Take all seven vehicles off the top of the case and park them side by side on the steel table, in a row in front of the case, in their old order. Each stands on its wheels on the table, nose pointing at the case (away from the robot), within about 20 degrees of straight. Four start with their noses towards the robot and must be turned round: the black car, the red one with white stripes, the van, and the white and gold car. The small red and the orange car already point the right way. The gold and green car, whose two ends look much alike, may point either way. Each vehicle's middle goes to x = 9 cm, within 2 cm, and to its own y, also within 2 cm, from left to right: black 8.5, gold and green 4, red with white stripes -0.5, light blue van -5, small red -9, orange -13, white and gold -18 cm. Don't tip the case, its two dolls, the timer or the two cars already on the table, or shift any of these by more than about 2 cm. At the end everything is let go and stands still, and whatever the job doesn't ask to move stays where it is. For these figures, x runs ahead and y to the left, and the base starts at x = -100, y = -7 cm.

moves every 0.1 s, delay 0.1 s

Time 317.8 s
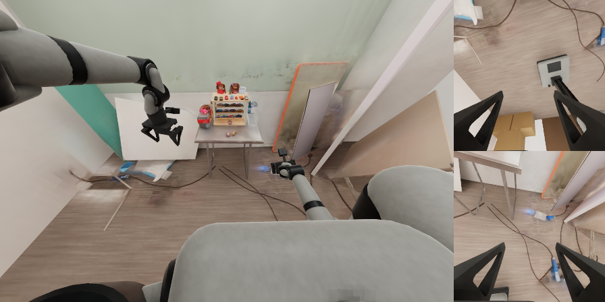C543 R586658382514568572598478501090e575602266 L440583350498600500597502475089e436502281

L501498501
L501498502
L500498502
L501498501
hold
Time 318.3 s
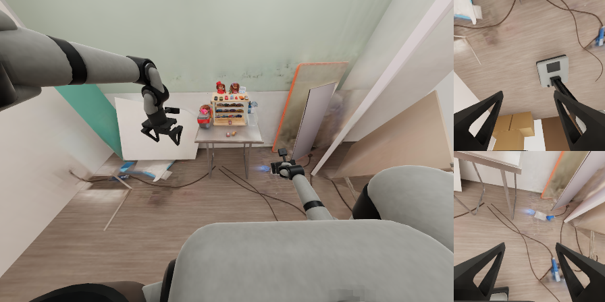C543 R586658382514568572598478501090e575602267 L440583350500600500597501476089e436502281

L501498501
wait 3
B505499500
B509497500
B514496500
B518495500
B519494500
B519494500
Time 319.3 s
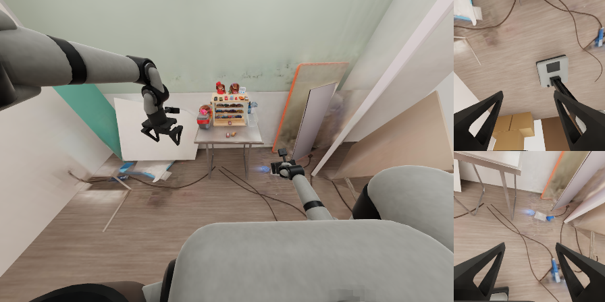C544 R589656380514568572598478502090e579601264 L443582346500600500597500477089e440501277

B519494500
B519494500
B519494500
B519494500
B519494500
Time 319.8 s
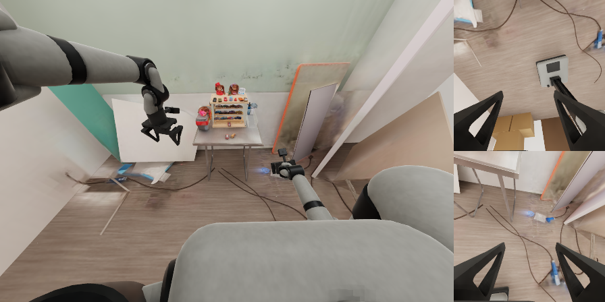C544 R585659383514568572598478501090e574603267 L439584350500600500597500476089e436503281

B519494500
B519494500
B519494500
B519494500
B519494500
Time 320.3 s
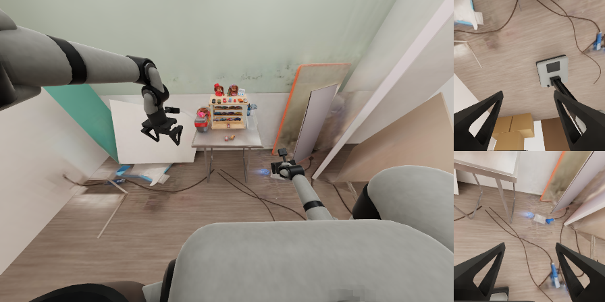C544 R586664387514568572598478502090e576608271 L440589354500600500597500477089e437508284

B519494500
B520494500
B520494500
B520494500
B519494500
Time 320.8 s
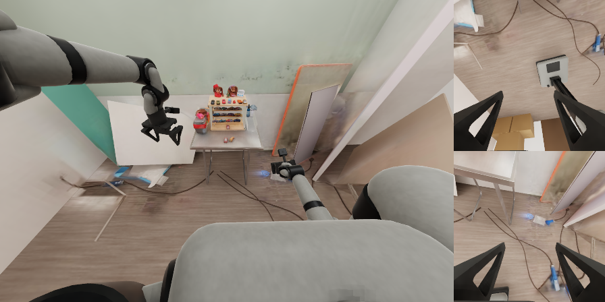C544 R586655379514568572598478501090e574600263 L439581347500600500597500476089e436499277

B519494500
B519494500
B519494500
B519494500
B519494500
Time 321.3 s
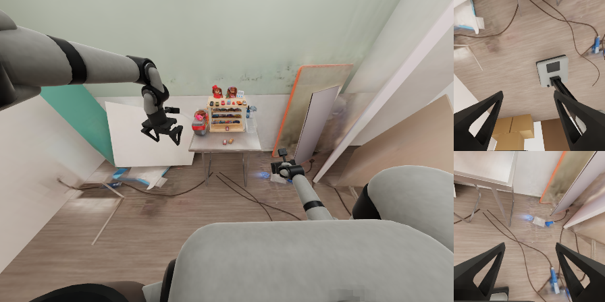C545 R588658381515568572598478501090e577603265 L442583349500600500597500476089e438502280

B519494500
B519494500
B519494500
B519494500
B519494500
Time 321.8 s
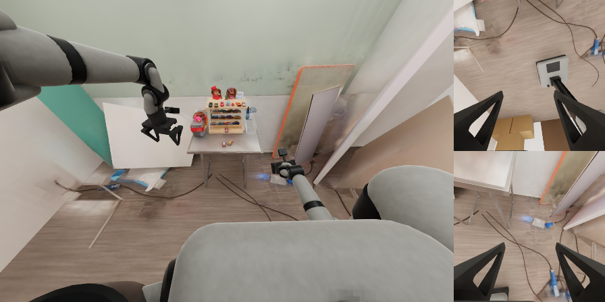C545 R587660382514568572598478501090e576605266 L441586351500600500597500476089e437504281

B519494500
B519494500
B519494500
B519494500
B519494500
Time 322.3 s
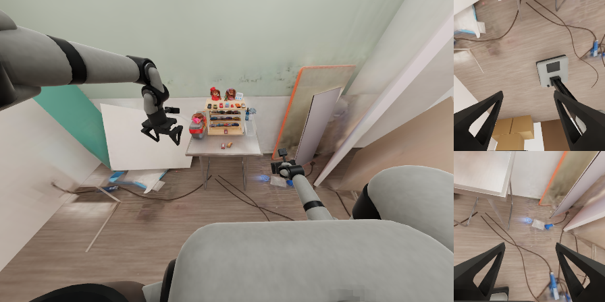C544 R586659381514568572598478501090e575603265 L440584349500600500597500477089e437503279

B520494500
B520494500
B520494500
B519494500
B519494500
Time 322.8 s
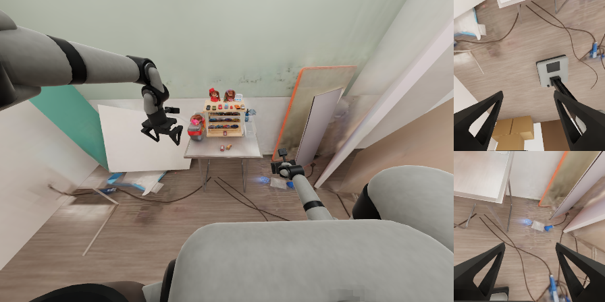C543 R583661386514568572598478502090e572606270 L437586353500600500597500477089e434505283

B519494500
B519494500
B519494500
B519494500
B519494500
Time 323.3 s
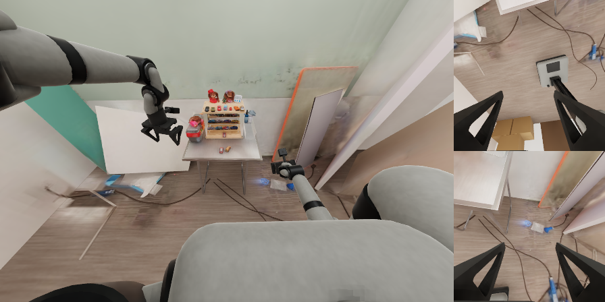C544 R586659381514568572598478501090e575604265 L440584349500600500597500476089e437503279

B519494500
B519494500
B519494500
B519494500
B519494500
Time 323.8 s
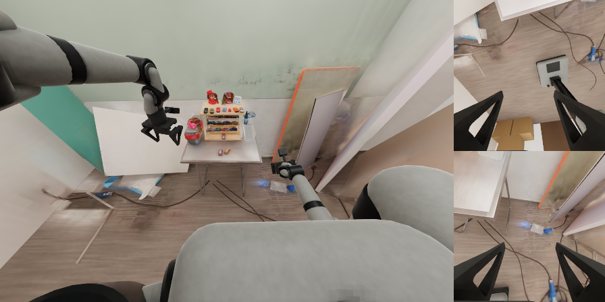C544 R588658381514568572598478502090e578602265 L442583348500600500597500477089e439502278

B519494500
B519494500
B519494500
B519494500
B520494500
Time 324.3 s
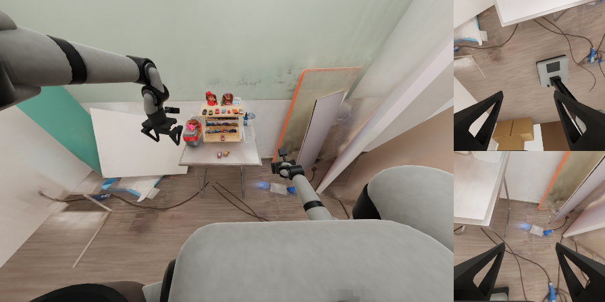C544 R585659382513568572598478503090e576604266 L440585348500600500597500478089e437503278

B520494500
B520494500
B519494500
B519494500
B519494500
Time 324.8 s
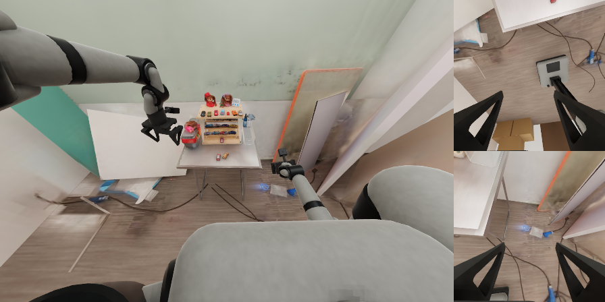C544 R587658382514568572598478501090e576603266 L441584350500600500597500476089e437502280

B519494500
B519494500
B519494500
B519494500
B519494500
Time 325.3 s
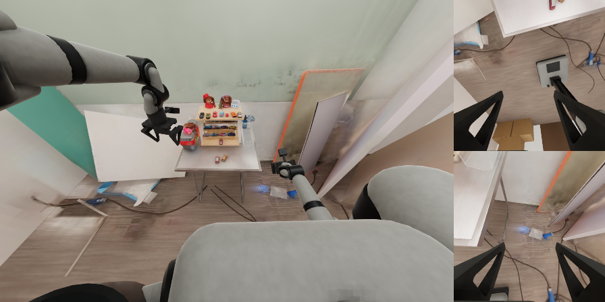C544 R586658382514568572598478502090e576603266 L440583349500600500597500477089e437502279

B519494500
B519494500
B519494500
B519494500
B519494500
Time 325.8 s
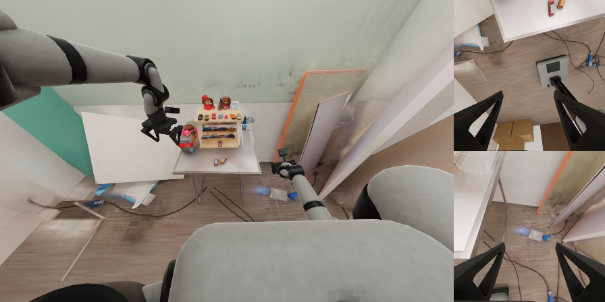C544 R581660385514568572598478502090e570604269 L435585352500600500597500477089e431504283

B519494500
B519494500
B519494500
B520494500
B520494500
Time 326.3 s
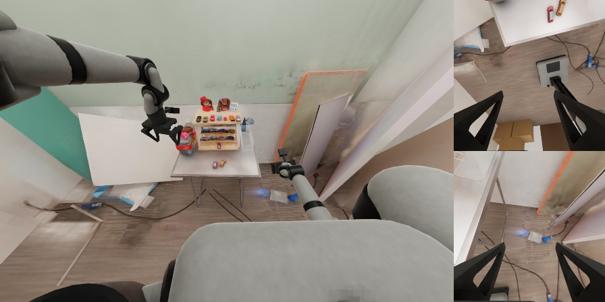C544 R584660386514568572598478501090e573604270 L438585353500600500597500477089e434504284

B520494500
B519494500
B519494500
B519494500
B519494500
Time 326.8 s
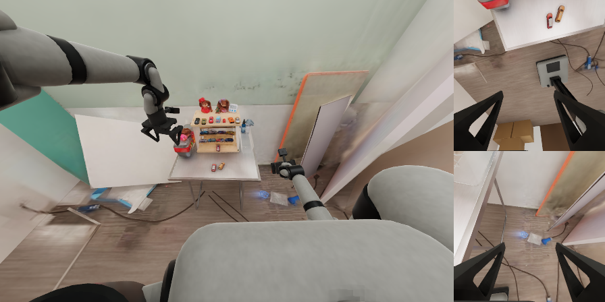C544 R585658383514568572598478502090e574603267 L439583350500600500597500477089e435502281

B519494500
B519494500
B519494500
B519494500
B519494500
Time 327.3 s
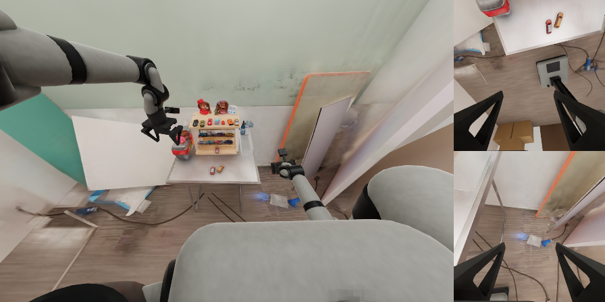C544 R582660379514568572598478502090e571605263 L436585347500600500597500477089e433504277

B519493500
B519493500
B519494500
B519494500
B519494500
